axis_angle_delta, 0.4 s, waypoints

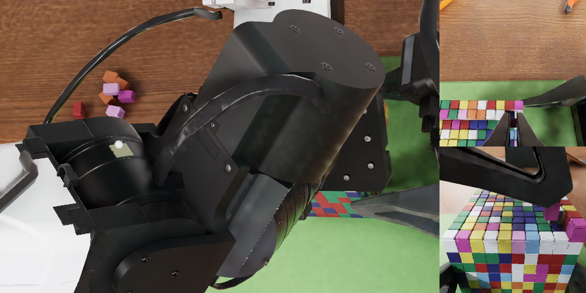R 326 10 28, -2 99 -14, 100 2 0, 81. L 341 23 92, 74 1 -67, 2 -100 1, 6. Camera 25 -203 698, 37 41 -83, 18 -91 -37

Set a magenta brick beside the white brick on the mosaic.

right position: 0.0 0.0 0.0; rotation: 0.25 0.91 0.34 0.7; gripper: 7.8
left position: -0.1 0.1 -0.2; rotation: 0.82 0.16 -0.56 0.5; gripper: 0.2
